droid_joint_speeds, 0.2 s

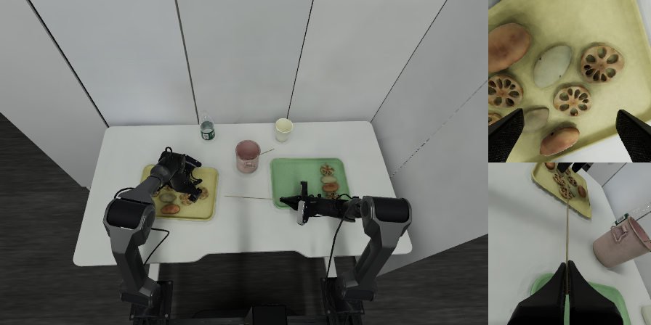R joints -5 112 -33 -78 -63 -26, 306 -136 76, 36 85 -40, 79 -4 62, 1. L joints -13 111 -73 1 56 21, 349 228 58, -1 1 -100, -56 -83 0, 98. Camera -96 30 1034, 50 -2 -86, -2 -100 2

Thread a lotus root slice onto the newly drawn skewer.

[-0.02, 0.06, 0.01, -0.07, 0.00, -0.02, 1.00, 0.00, -0.01, 0.02, 0.00, -0.01, 0.00, 0.00]
